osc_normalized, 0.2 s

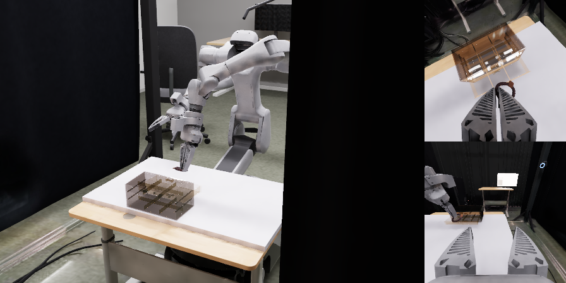R 360 -262 200, 94 0 -35, 0 -100 0, 119. L 562 -15 137, 34 -4 -94, -43 -90 -12, 7. Camera 1935 845 844, -83 -44 -34, -47 88 0

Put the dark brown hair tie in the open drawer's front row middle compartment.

[0.000, 0.000, 0.000, 0.000, 0.000, 0.000, -0.98, 0.004, 0.002, 0.002, -0.002, -0.012, 0.001, 1.00]
